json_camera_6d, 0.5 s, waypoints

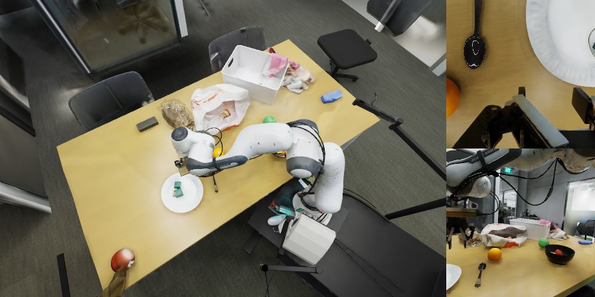R -170 91 1180, 0 43 90, -93 33 -16, 56. Camera 1194, 0 -45 -89
{"arm": {"position": [-0.170, 0.091, 1.180], "rotation": [0.362, 0.841, -0.403, -0.932, 0.325, -0.159], "gripper": 0.056}}

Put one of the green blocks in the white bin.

{"arm": {"position": [-0.244, 0.168, 1.159], "rotation": [0.022, 0.889, -0.457, -1.000, 0.019, -0.011], "gripper": 0.056}}
